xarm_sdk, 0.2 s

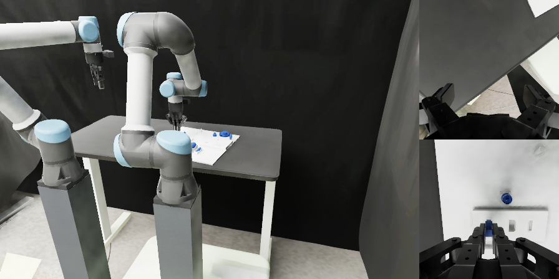R 522 -57 63, -1 0 -100, -18 -98 0, 8. L 330 253 326, 2 1 -100, -67 -74 -3, 85. Camera -807 -576 585, 90 22 -38, 24 -97 -1
right.set_servo_cartesian([521.8, -57.3, 63.0, 179.8, 0.5, -10.7])
right.set_gripper_position(84)
left.set_servo_cartesian([330.3, 253.2, 326.4, -178.5, -0.4, -41.9])
left.set_gripper_position(850)

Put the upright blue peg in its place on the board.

right.set_servo_cartesian([516.7, -56.0, 64.7, 179.9, 0.0, -10.7])
right.set_gripper_position(5)
